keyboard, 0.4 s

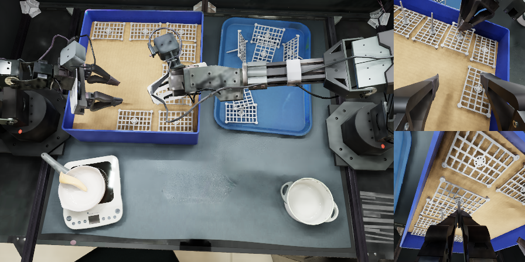R -60 690 357, -24 88 40, -88 -3 -47, 2. L -202 663 333, 82 56 9, 23 -20 -95, 53. Camera 813, 0 95 32, 100 0 0

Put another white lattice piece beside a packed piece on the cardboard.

R> r1 x2
